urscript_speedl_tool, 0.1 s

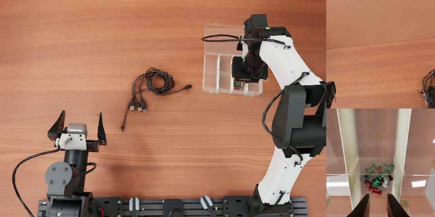R 249 830 356, 0 100 0, 100 0 -9, 18. L -224 708 199, 2 9 100, 99 13 -3, 93. Camera 881, -1 96 30, 100 1 0

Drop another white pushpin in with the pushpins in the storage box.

speedl(in_tool([0.003, 0.043, -0.190, -0.02, -0.13, 0.11]), a=5) # right
rq_move(205) # right
speedl(in_tool([0.000, 0.000, 0.000, 0.00, 0.00, 0.00]), a=5) # left
rq_move(0) # left
